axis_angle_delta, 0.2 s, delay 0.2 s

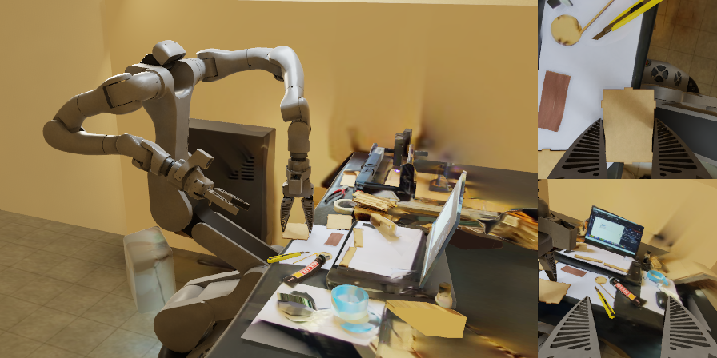R 358 -260 167, 92 -1 -40, 12 -95 30, 119. L 461 -24 16, 2 -7 -100, -98 -18 0, 80. Camera 958 -1669 818, -32 88 -34, 94 34 0

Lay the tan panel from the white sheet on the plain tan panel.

left position: 1.7 2.0 2.3; rotation: 0.16 0.24 0.96 0.2; gripper: 6.8
